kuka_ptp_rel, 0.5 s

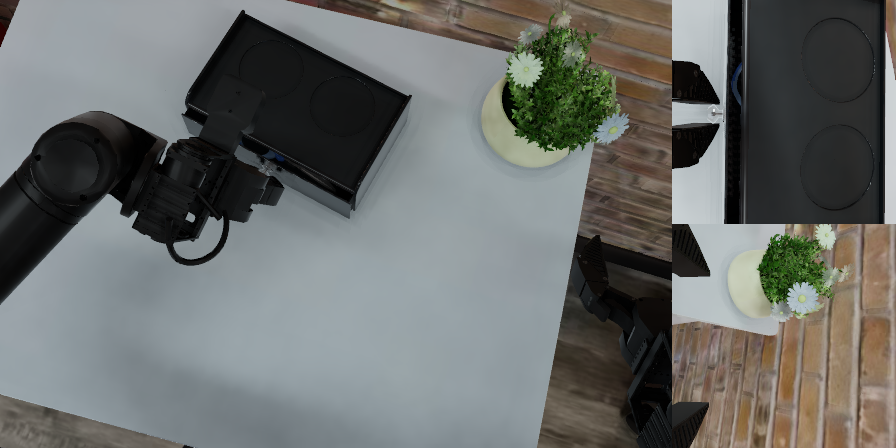R joints 4 -13 -9 -147 -33 81 -11, 478 -218 130, 81 15 -57, 17 -98 -2, 108. L joints -24 48 -20 -109 118 72 71, 443 229 34, 36 -6 -93, -20 -98 -1, 19. Camera 157 37 1010, 26 8 -96, 30 -95 0

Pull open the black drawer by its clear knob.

L: PTP_REL {A1 5.64, A2 6.31, A3 0.83, A4 -7.23, A5 0.64, A6 -5.39, A7 -2.50}
L: GRIP(0.0)
